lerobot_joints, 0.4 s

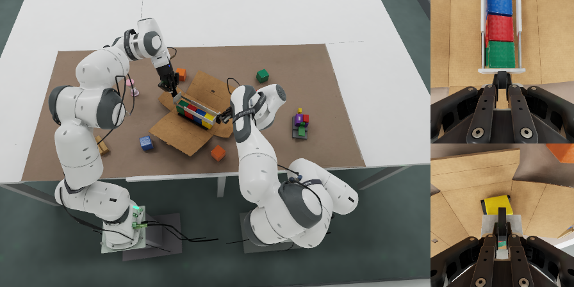R joints -43 -55 71 -151 101 109 101, 374 -65 110, 18 61 -77, -80 55 24, 13. L joints -18 26 -4 -91 -19 95 109, 525 150 102, -44 -23 -87, -78 57 25, 13. Camera -234 -6 1111, 43 -3 -90, -5 -100 1
{"right_j1.pos": -42.8, "right_j2.pos": -55.3, "right_j3.pos": 71.0, "right_j4.pos": -151.4, "right_j5.pos": 101.0, "right_j6.pos": 109.3, "right_j7.pos": 100.5, "right_grip.pos": 15, "left_j1.pos": -18.4, "left_j2.pos": 25.9, "left_j3.pos": -4.2, "left_j4.pos": -91.2, "left_j5.pos": -19.4, "left_j6.pos": 95.2, "left_j7.pos": 109.4, "left_grip.pos": 15}

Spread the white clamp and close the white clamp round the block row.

{"right_j1.pos": -42.4, "right_j2.pos": -55.2, "right_j3.pos": 73.4, "right_j4.pos": -153.9, "right_j5.pos": 102.6, "right_j6.pos": 110.0, "right_j7.pos": 98.9, "right_grip.pos": 0, "left_j1.pos": -17.1, "left_j2.pos": 25.9, "left_j3.pos": -3.1, "left_j4.pos": -93.2, "left_j5.pos": -18.5, "left_j6.pos": 97.4, "left_j7.pos": 111.3, "left_grip.pos": 0}
